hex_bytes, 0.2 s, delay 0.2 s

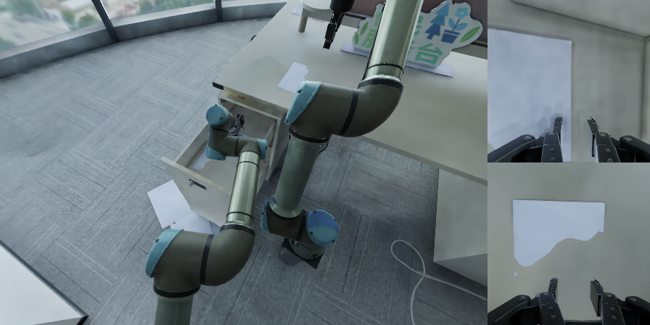R 324 449 812, 0 100 0, 47 0 88, 40. L -20 806 672, 26 84 48, 40 -54 74, 29. Camera 1365, 0 85 52, 100 0 0

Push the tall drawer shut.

8008008008008008008AC80A8077F7800800800A9C
